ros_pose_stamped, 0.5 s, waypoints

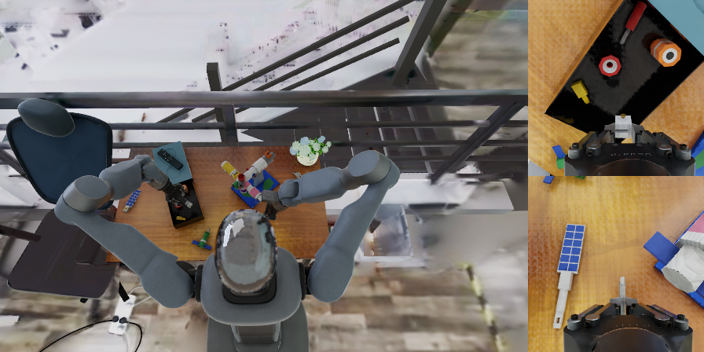R 352 -45 45, 4 34 -94, 100 -7 1, 8. L 410 298 79, -14 -41 -90, 84 -53 11, 22. Camera -157 -35 1370, 48 -1 -88, -2 -100 0
right_pose: {position: {x: 0.3517, y: -0.0448, z: 0.0452}, orientation: {x: -0.719, y: -0.672, z: -0.133, w: 0.115}}
right_gripper: {position: 0.0076}
left_pose: {position: {x: 0.4097, y: 0.2980, z: 0.0793}, orientation: {x: 0.860, y: 0.461, z: -0.160, w: 0.151}}
left_gripper: {position: 0.0216}

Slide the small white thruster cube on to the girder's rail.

right_pose: {position: {x: 0.3514, y: -0.0452, z: 0.0451}, orientation: {x: -0.718, y: -0.673, z: -0.133, w: 0.116}}
right_gripper: {position: 0.0000}
left_pose: {position: {x: 0.4400, y: 0.3225, z: 0.0845}, orientation: {x: 0.679, y: 0.644, z: -0.211, w: 0.283}}
left_gripper: {position: 0.0000}
